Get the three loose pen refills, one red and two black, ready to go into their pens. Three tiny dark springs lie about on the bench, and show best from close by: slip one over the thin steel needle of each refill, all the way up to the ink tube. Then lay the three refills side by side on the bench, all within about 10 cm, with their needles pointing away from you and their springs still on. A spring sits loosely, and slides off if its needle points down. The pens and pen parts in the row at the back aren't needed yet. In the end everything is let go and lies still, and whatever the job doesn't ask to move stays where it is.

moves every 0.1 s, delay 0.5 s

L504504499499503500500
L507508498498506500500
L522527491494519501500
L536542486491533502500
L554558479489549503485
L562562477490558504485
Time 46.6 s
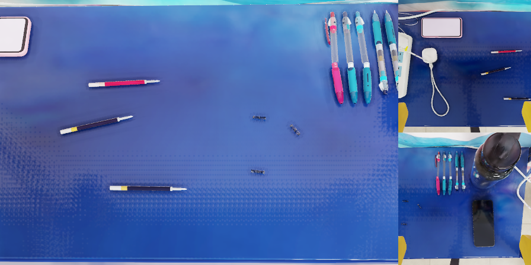C568 R568603317501588547600500499093 L429606320500590544600501499093

L566566475492563506475
L565567476493565507482
L563568478495565509474
L560570481496564512482
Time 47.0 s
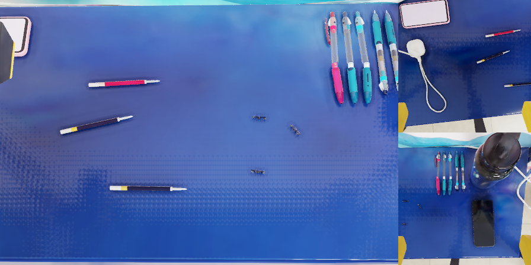C568 R568603317501588547600500499093 L435618317506595532598500481089

L553568484498558513479
L545563487501552513487
L529541495504536509491
L517525501504524506500
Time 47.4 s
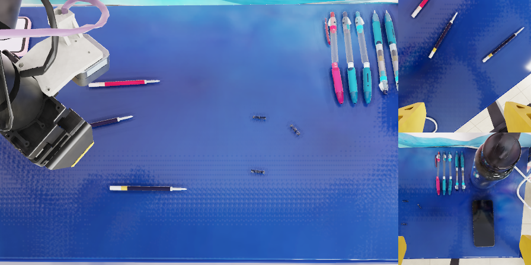C568 R568603317501588547600500499093 L457643307514599508567497426058

L506509505504512503500
L499504503502507503500
L497502499500504503500
L496502497499504503500
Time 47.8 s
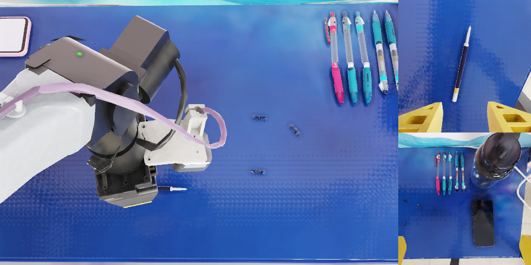C568 R568603317501588547600500499093 L476665299503600496513495401032

L496502496499503503500
L496502495498503503500
L496502495498502503500
L496502495498502502500
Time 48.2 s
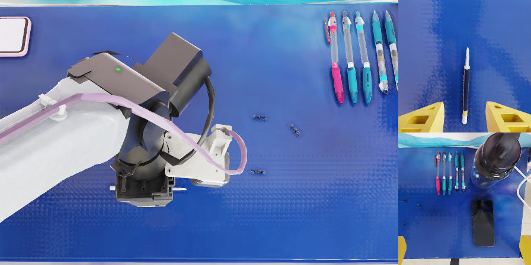C568 R568603317501588547600500499093 L479669301501600500500500400031

L497502495
L497501496
L497500496
L498500497
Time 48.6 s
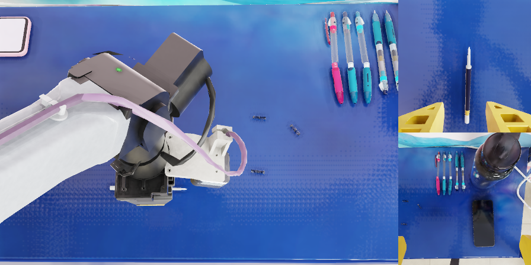C568 R568603317501588547600500499093 L479669302501600501498501400030

L498500497
L499500498
hold
hold
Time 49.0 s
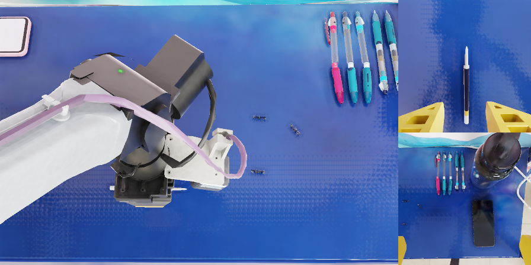C568 R568603317501588547600500499093 L479669301500600500497500400030

hold
hold
L500504500
L501507500
